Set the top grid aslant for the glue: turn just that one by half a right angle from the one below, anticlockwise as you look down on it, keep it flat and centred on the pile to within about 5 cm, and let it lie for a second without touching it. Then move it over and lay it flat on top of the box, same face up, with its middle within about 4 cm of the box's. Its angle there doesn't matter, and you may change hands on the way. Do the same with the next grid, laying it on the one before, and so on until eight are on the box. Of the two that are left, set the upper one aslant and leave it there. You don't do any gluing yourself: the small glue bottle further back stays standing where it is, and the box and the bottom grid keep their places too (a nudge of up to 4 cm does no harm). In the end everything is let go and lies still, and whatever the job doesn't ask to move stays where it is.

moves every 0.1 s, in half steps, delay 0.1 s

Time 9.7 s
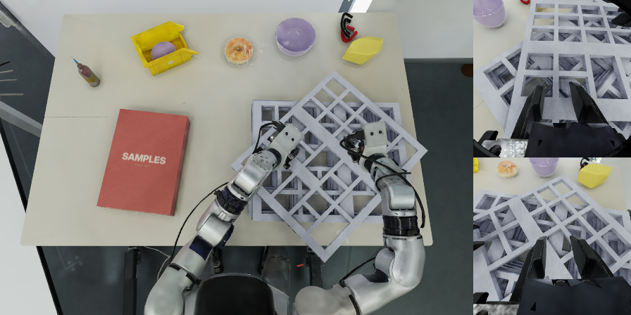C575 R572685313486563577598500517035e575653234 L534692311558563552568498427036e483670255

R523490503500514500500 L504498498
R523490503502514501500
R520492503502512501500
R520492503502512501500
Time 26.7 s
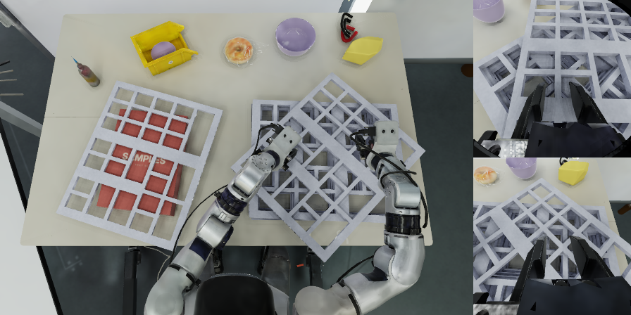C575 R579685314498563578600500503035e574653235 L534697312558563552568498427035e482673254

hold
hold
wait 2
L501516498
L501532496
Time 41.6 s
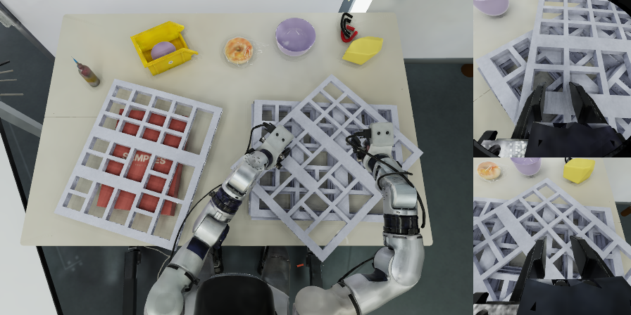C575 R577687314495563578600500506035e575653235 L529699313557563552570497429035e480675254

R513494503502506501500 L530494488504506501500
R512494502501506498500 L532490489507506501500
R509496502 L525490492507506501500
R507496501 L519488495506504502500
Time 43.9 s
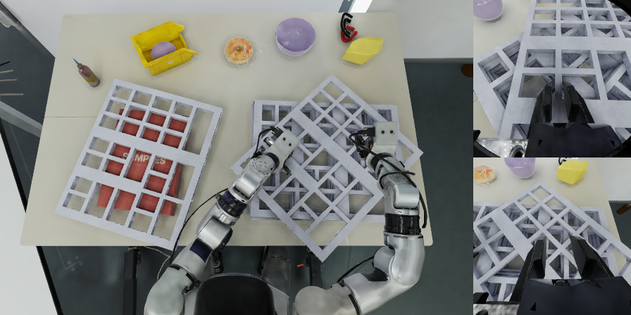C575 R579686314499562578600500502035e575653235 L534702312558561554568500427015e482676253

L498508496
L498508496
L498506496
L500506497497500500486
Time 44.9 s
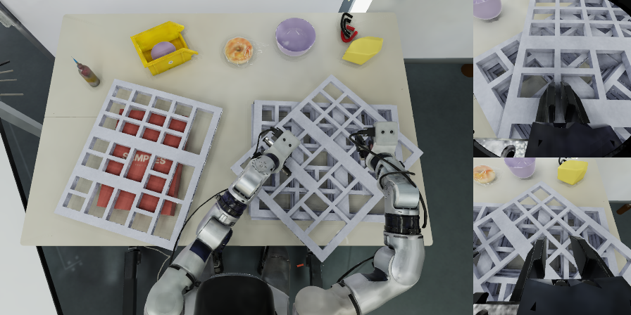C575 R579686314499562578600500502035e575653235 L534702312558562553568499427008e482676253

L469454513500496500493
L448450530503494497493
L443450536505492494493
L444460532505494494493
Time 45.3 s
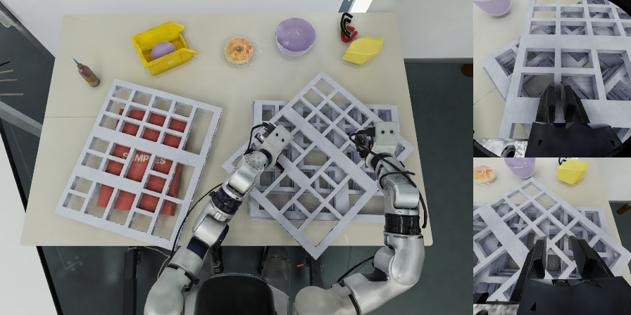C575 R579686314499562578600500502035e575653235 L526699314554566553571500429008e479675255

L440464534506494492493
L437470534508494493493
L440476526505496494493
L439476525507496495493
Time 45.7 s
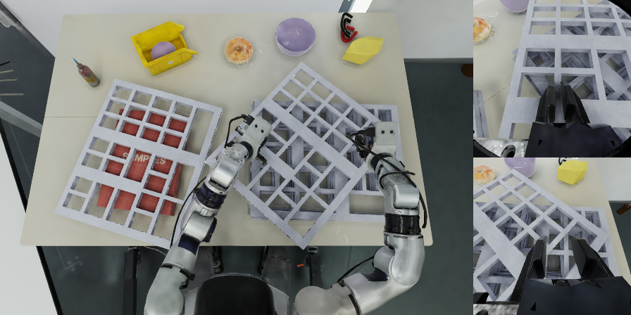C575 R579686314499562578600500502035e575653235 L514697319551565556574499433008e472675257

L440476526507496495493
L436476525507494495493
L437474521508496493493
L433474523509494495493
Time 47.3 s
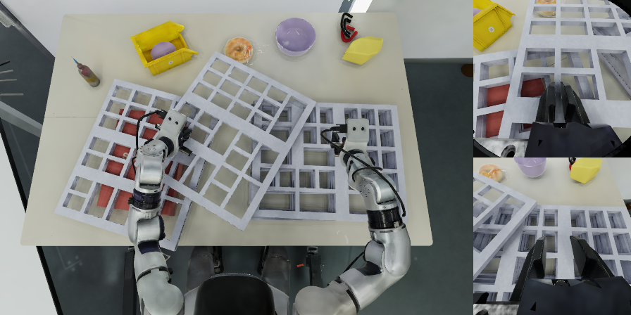C575 R564690317501563578600499500035e572658239 L460696323539566564586498450008e441675253

R456542511502502501500 L426458497511492496493
R460540509 L424464493511494496493
R464538507 L424464493511492496493
R476530504 L428464491511494496493
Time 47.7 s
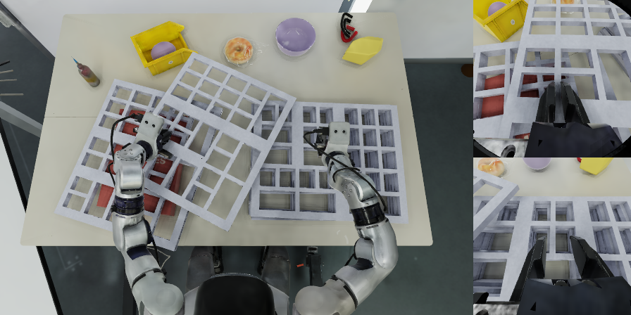C575 R557698319501563578600501498035e570664241 L447694321535567566589498454008e434674249

R489522504 L426468487511492496493
R496518502 L423470484511492496493
R496518502 L427470482511492496493
R497520500 L423468481513492497493
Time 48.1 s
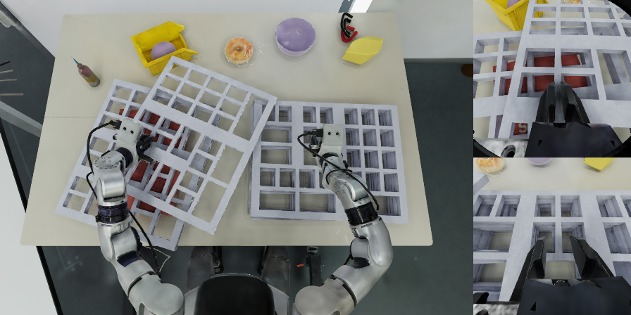C575 R555701319501562578600501498035e569666241 L434694316532567567591498458008e428673244

R496518502 L427468480513492497493
R496516502 L425468478513492497493
R496514502 L425466475513492497493
R496512502 L425466475513492500493
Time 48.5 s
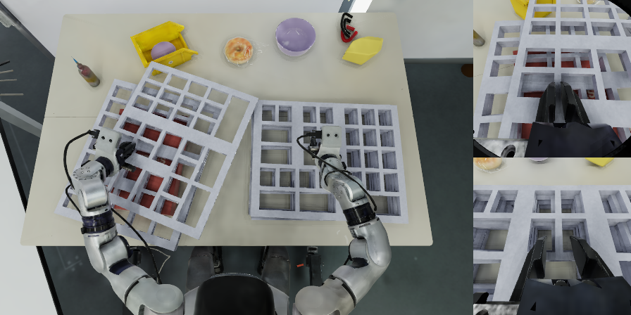C575 R555704319501562578600501498035e569667241 L422694311529566569593497463008e423672238

R497510500 L427468472513494500493
R497506500 L430470469511494499493
R497504500 L431468470513494500493
R496504499 L451466484513496500493
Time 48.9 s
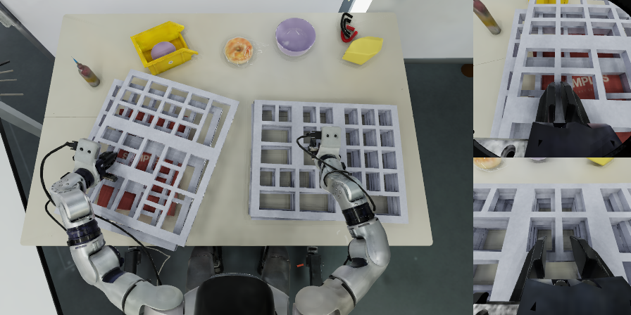C575 R555705319501562578600501498035e568668241 L410695304526566570594497467008e420670233

R496504499 L466480491513498500493
R496504499 L471490495513498500493
R497504500 L473496496512496502493
R497502500 L480492499512498502493
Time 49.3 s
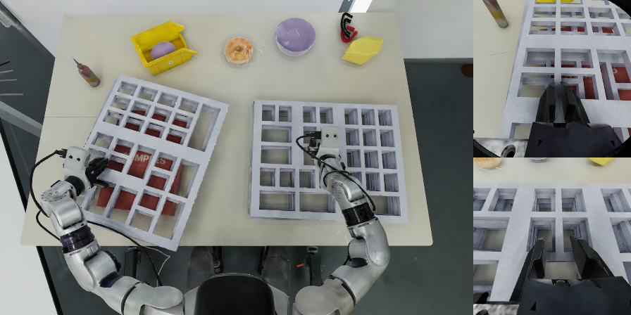C575 R555705319501562578600501498035e568668241 L404697301525566571595497469008e419671230

L482490501512498502493
L482488501512498502493
L482488501510498500493
L480490499509498502493
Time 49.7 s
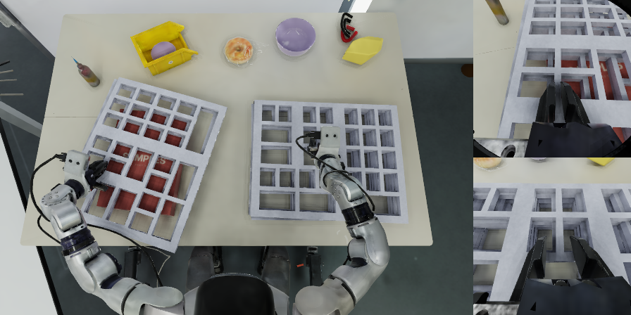C575 R555705319501562578600500498035e568668241 L403699300526565572595497469008e419672229

L480492499509498502493
L483490499509498502493
L484486500507498501493
L487484503507496501493
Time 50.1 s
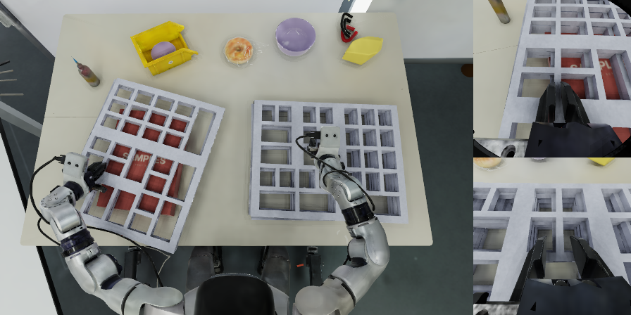C575 R555705319501562578600500498035e568668241 L402701299525564573595497469008e419672229

L489484501506496502493
L490482502506498502493
L490482502506498502493
L492484504506498502493
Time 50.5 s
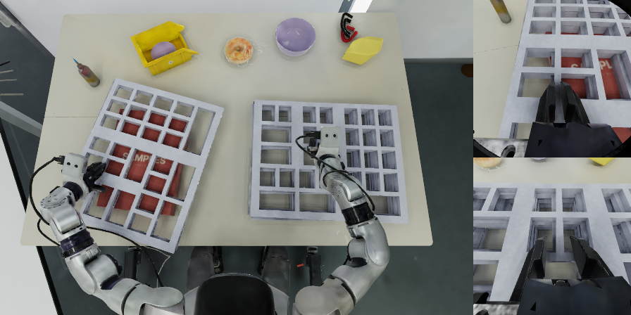C575 R555705319501562578600500498035e568668241 L401701299525564573595497470008e419673228

L493484505
L497488503
L499492502
L500494503
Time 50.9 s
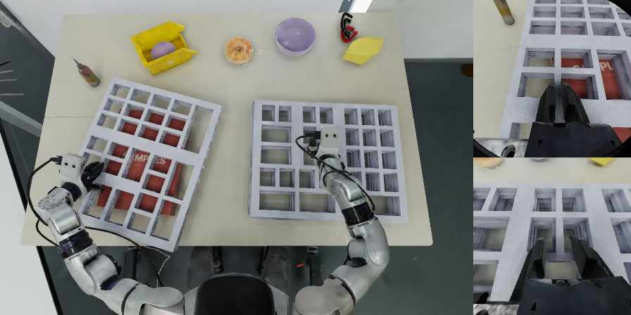C575 R555705319501562578600500498035e568668241 L400699299524563574596498471008e419672228

hold
hold
hold
R502500504500502500485 L500506500
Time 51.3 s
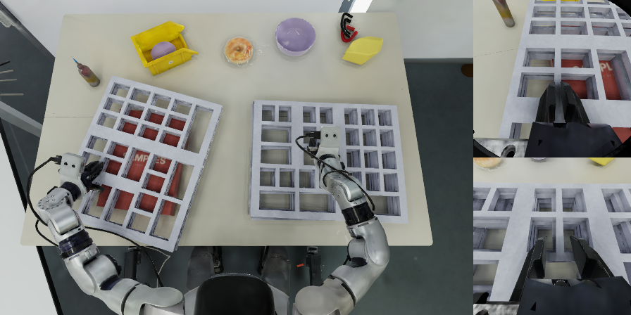C575 R555705319501562578600500498035e568668241 L400699299524562574596498471008e419672228

R504500511500504500485 L500514500
R508502509501504498485 L500514500
R512500504500504497492 L501514498
R507500501500502497495 L501510498
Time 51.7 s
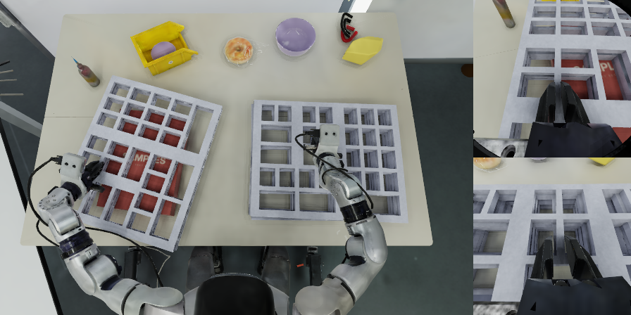C575 R555705320502562578600501497016e567668242 L400699300524562575596499470008e419673228

R504500501 L501510498
L501508498
L501508498
R503498500501500498487 L501506498498500499528
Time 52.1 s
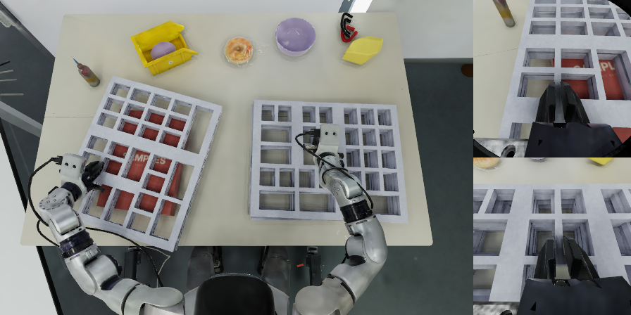C575 R555705320502563578600500497014e567668242 L400700300524562575596499471008e419673228

R503498500501500498487 L501506498498500499528
R500500500500500500493 L501504498498500499520
R500500500500500500493
R500500500500500500493
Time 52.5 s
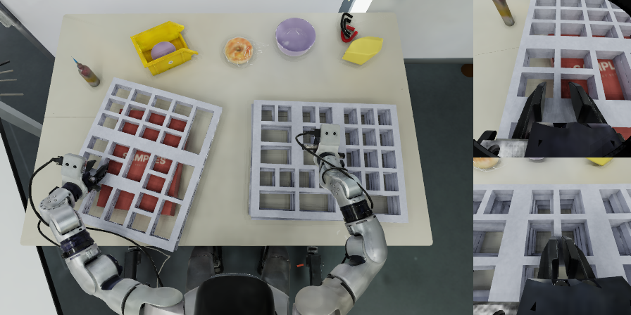C575 R555705320503562578600500496008e567668242 L400700299524562575596498471034e419673228

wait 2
R497488497500494500493 L500470500
R494474498500490500493 L500440500
R485474493500476500493 L514440511500502500500
R475478493503464503493 L535460523500506500500
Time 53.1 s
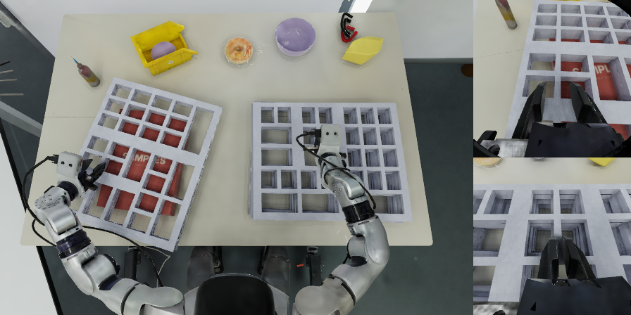C575 R555704320500563577600499501009e568667242 L400695300523562575596499471034e418671229

R473484489504458501493 L556482532500508500500
R473488489504456501493 L567492538500508500500
R477490487503458500493 L574498542498508499500
R478492485503458500493 L574498542500508500500
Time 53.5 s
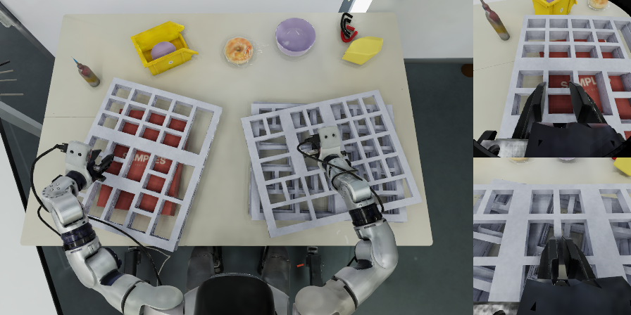C575 R550703317480563575597501526009e570664240 L409691305527562574594498467034e420670233

R480492484503458500493 L571500539500508500500
R481488485504456501493 L572502538500510500500
R485488483504458501493 L574498536499510502500
R488488483506458499493 L575500535499508502500
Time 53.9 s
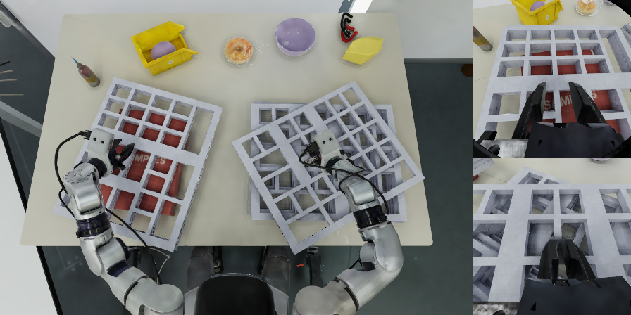C575 R546703312460564566586502550009e572662239 L422691313532561572592497462034e424672239

R491494485506464499493 L573498533500508503500
R496500489506470499493 L576500530500508503500
R500508497504484501493 L577498529500508503500
R500514503504494501493 L576494527502508504500
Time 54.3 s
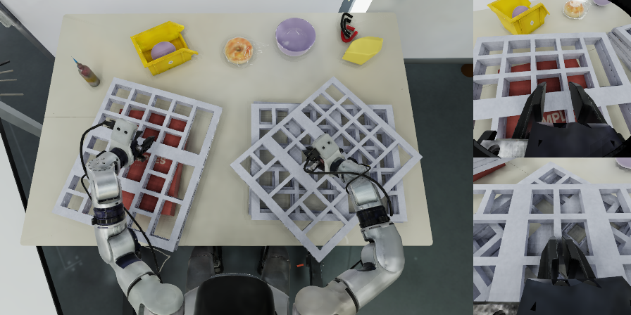C575 R544704309447563556574502568009e572662238 L436692318536562570590496457034e429673245

R502510504 L578494527502510504500
R502502504 L577494526502508504500
R502498504502502501528 L581496521500510503500
R503498503502502501528 L577494519500508503500
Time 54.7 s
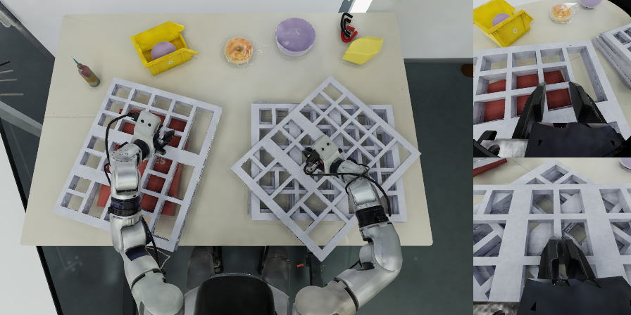C575 R544705309446562556572500569012e572663238 L450692322540562568588497452034e435674250

R503470503500502503520 L577494516502508504500
R503438503 L583496515502508504500
R512438504500510503500 L580494513502508504500
R523454506503516503500 L584492511503510503500
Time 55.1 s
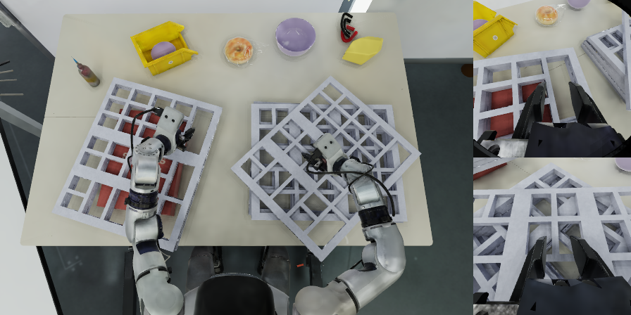C575 R545701309447563556573501568035e572661238 L464692325543562565585496447034e442674254

R532472508503522503500 L579492507503508503500
R538472510503524503500 L584494504503510503500
R538472510503526503500 L586492502502510504500
R539474509503526503500 L581490501502510504500
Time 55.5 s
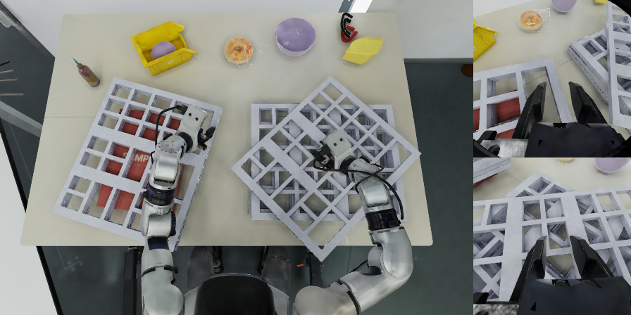C575 R551696310454563562581500559035e574658236 L478692325547562563582496443034e450674257

R539472509503526503500 L585490496503510503500
R538474507503524503500 L582492494505508504500
R538474507503524503500 L583492492505508504500
R539474509503526503500 L586490489505510504500
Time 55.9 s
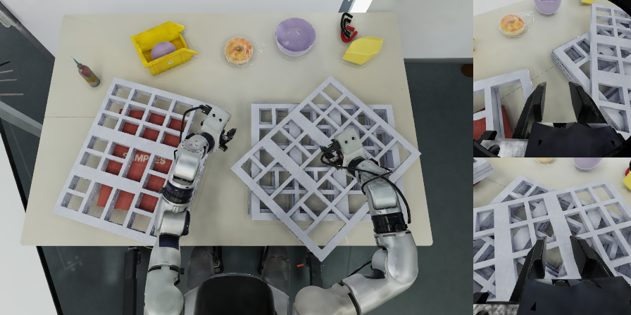C575 R558693311464563569589500546035e575656234 L493692324550563560579496438034e458674258

R539474509503526503500 L581496488505510504500
R542474508503526503500 L581502486505510504500
R544472509503526503500 L579508484505510504500
R545470511503526503500 L581508483506510502500
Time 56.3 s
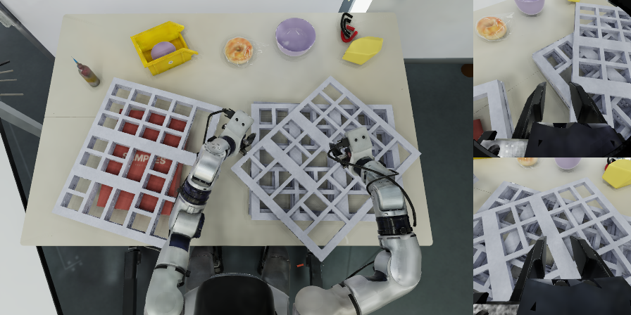C575 R564691312474563573594500534035e575654234 L506695321553563556575496434034e466675258

R545470511503528503500 L582508478506510502500
R547470509503528500500 L583508477506510502500
R542472508503526500500 L573508479507508503500
R538476507504522501500 L563506482507508503500
